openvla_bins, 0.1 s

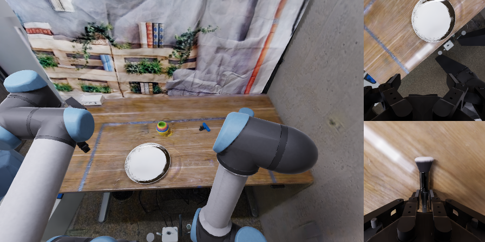R 317 157 1071, 1 67 74, 75 -50 44, 16. L -381 85 659, 4 64 77, 78 46 -43, 85. Camera 940, -1 -66 -75

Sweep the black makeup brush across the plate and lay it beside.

128 127 127 128 128 128 0 128 128 128 128 128 128 255
